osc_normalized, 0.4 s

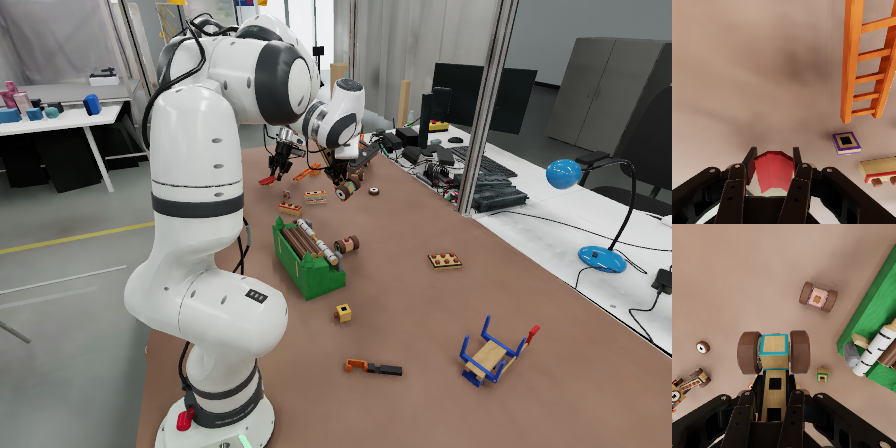R 432 14 250, 9 41 -91, -87 -42 -27, 32. L 310 526 60, -42 -27 -87, 50 -86 3, 44. Camera 53 -936 716, 30 79 -53, 93 -36 0

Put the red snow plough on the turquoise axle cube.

[-0.056, 0.032, 0.006, -0.124, -0.268, 0.340, 1.00, 0.057, -0.209, 0.125, -0.262, -0.116, -0.139, 0.91]
